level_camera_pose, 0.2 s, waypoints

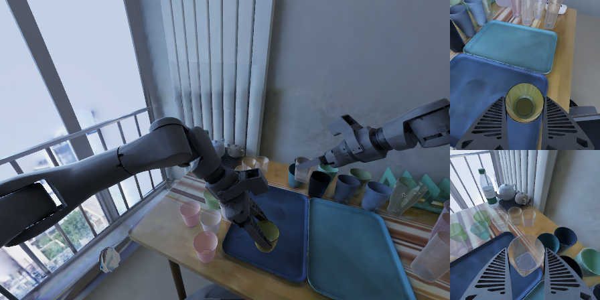R 296 373 546, -35 71 61, 87 0 50, 70. L 115 472 341, 57 82 -6, -9 -1 -100, 75. Base. Camera 580, 0 50 87, 100 0 0
R574593386465571561587500550070 L529618335557582494491499400075 B500500500

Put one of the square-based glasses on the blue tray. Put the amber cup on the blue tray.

R574594387465571561587500550067 L529618336557582494491499400071 B500500499
